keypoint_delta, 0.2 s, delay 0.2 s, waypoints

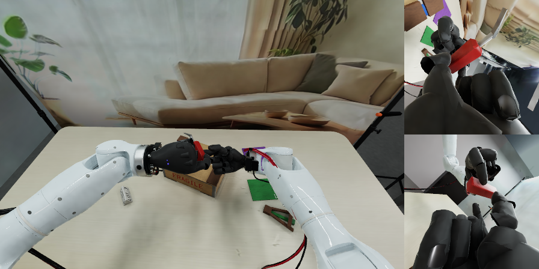R 5 438 362, -69 -72 -4, 72 -69 0, 39, tips -13 -129 196, -10 -176 194, -20 -127 109, -5 -129 101, 11 -125 92. L -3 424 333, 64 68 34, 73 -68 -2, 21, tips -22 121 189, -24 152 183, -33 122 110, -15 126 104, -3 128 97. Camera 704, -1 70 72, 100 1 0

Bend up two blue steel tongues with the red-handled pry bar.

R475474500504494498499501498 L500500500484515501514487500t500500500i500500500
